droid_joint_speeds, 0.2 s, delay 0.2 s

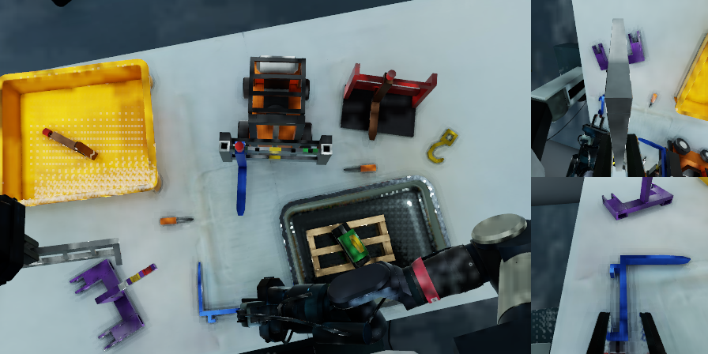R joints -45 -39 92 -110 19 23 -44, 101 71 46, 9 80 -60, 99 -11 0, 27. L joints -75 105 -53 -102 118 94 -26, 267 365 325, -28 -18 -94, 96 4 -29, 10. Camera 172 24 992, 20 -4 -98, -19 -98 0

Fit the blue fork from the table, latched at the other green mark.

[-0.02, 0.14, 0.02, 0.18, 0.04, -0.03, 0.07, 0.42, 0.00, 0.00, 0.00, 0.00, 0.00, 0.00, 0.00, 1.00]
